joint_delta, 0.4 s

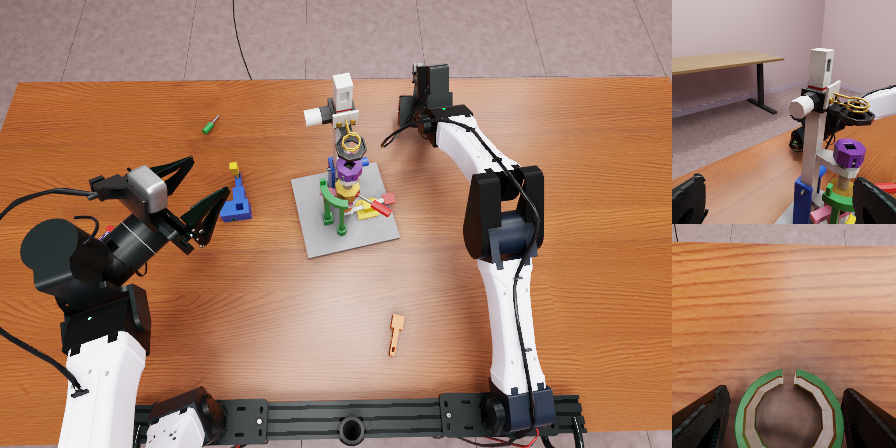R joints 9 155 126 -17 5 6, 667 -174 25, 70 1 -71, 0 -100 -1, 52. L joints 19 60 33 26 61 1, 320 206 320, 75 -67 0, -67 -75 1, 70. Camera 58 35 795, 37 -1 -93, -2 -100 1

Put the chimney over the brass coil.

R500500500500500500482 L500500500500500500501
